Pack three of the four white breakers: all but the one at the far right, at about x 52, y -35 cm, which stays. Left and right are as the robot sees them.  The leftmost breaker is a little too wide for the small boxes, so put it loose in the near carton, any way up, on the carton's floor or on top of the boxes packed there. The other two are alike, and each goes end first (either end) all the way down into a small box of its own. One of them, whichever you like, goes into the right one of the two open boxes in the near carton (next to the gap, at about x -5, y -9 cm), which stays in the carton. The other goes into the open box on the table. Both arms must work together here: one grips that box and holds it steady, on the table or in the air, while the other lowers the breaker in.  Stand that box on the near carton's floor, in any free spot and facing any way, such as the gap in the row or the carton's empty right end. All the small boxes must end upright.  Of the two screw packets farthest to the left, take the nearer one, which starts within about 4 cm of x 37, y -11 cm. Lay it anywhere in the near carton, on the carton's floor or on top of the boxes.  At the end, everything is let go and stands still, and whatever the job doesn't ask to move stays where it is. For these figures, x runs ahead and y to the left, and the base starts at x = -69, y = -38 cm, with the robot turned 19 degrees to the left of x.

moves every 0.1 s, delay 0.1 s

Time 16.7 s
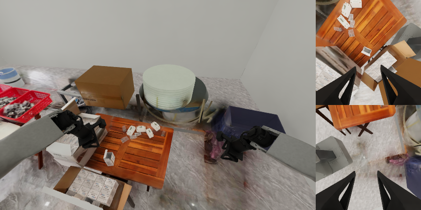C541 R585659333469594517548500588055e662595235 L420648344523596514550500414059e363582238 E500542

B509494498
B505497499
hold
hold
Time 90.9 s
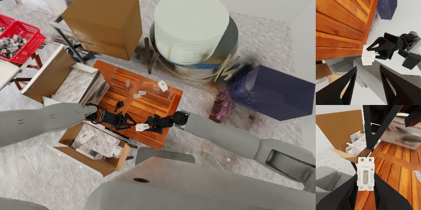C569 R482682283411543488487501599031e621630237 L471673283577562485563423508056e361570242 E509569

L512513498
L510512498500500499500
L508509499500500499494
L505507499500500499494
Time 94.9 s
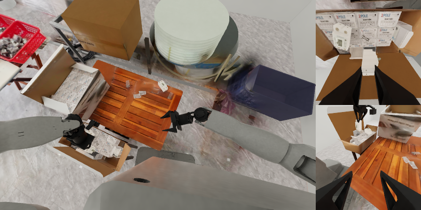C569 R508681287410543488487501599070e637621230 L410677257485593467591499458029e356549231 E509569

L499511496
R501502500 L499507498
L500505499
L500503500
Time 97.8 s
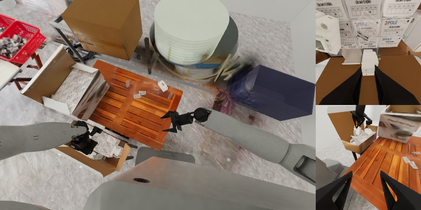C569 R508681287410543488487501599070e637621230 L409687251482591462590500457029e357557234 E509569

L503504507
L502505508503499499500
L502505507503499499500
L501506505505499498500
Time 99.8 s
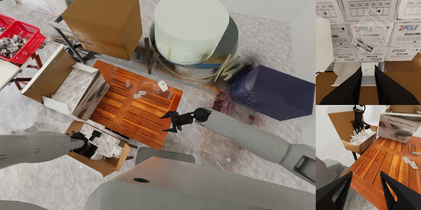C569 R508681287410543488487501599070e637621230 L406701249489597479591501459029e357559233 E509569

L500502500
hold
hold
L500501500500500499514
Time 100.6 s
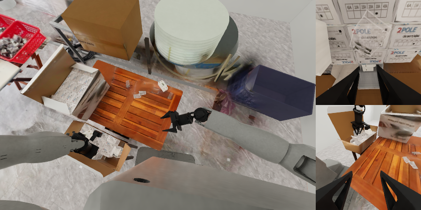C569 R508681287410543488487501599070e637621230 L407702249491597479591500458041e357560233 E509569

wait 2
L500499500
L500497501
L501491502
L500486505
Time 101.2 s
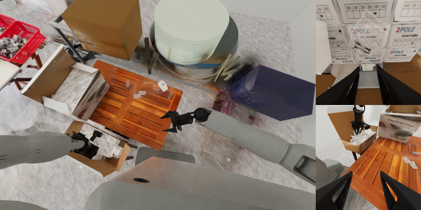C569 R508681287410543488487501599070e637621230 L408701249491597480591500458041e357558233 E509569

L501480507
L502476512
L506471518
L507467521
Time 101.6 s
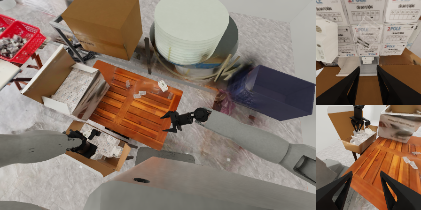C569 R508681287410543488487501599070e637621230 L409693251491597479591500458041e356554232 E509569

L508468523
L507470523
L507476520
L507480518
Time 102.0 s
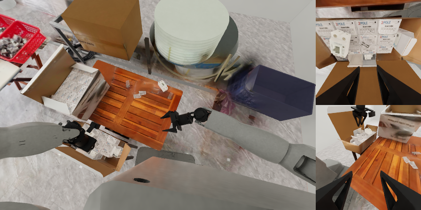C569 R508681287410543488487501599070e637621230 L412680259491597479591500458041e356548231 E509569

L505486515
L504489512
L502494507
L500498504
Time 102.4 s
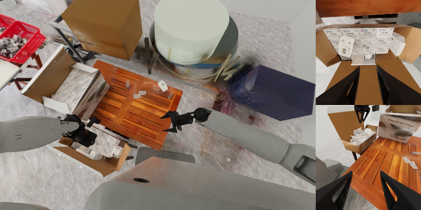C569 R508681287410543488487501599070e637621230 L414676263491597479591500458041e355547231 E509569

hold
hold
hold
hold
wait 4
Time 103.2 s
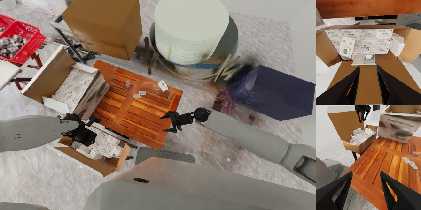C569 R508681287410543488487501599070e637621230 L414675264491597479591500458041e355547231 E509569

hold
hold
hold
hold
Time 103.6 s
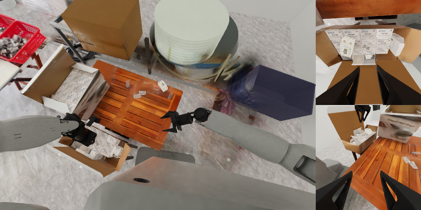C569 R508681287410543488487501599070e637621230 L414675264491597479591500458041e355547231 E509569

done
